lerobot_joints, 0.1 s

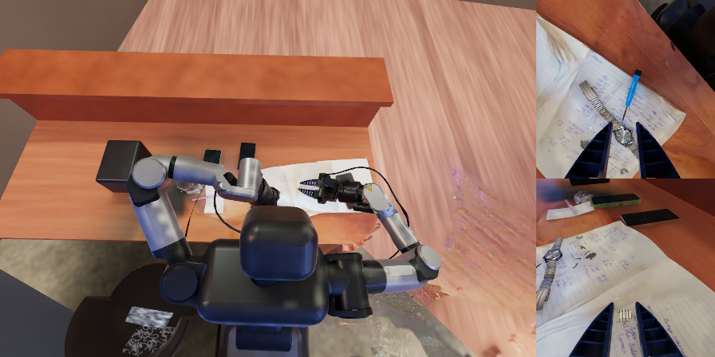R joints -12 -68 15 -104 55 -51 13, 372 -154 28, 28 86 -42, 95 -31 0, 24. L joints 67 167 96 -122 -74 -60 -51, 251 -23 78, -3 -27 -96, -76 63 -15, 26. Camera -33 -3 1025, 40 -1 -91, 2 -100 1
{"right_j1.pos": -11.7, "right_j2.pos": -67.8, "right_j3.pos": 14.9, "right_j4.pos": -104.5, "right_j5.pos": 54.8, "right_j6.pos": -50.9, "right_j7.pos": 13.5, "right_grip.pos": 23, "left_j1.pos": 67.4, "left_j2.pos": 166.8, "left_j3.pos": 95.5, "left_j4.pos": -122.3, "left_j5.pos": -73.6, "left_j6.pos": -59.8, "left_j7.pos": -51.2, "left_grip.pos": 25}

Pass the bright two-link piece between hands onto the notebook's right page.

{"right_j1.pos": -11.7, "right_j2.pos": -67.8, "right_j3.pos": 14.9, "right_j4.pos": -104.5, "right_j5.pos": 54.8, "right_j6.pos": -50.9, "right_j7.pos": 13.5, "right_grip.pos": 29, "left_j1.pos": 67.9, "left_j2.pos": 168.6, "left_j3.pos": 95.8, "left_j4.pos": -124.5, "left_j5.pos": -76.6, "left_j6.pos": -59.0, "left_j7.pos": -43.9, "left_grip.pos": 26}
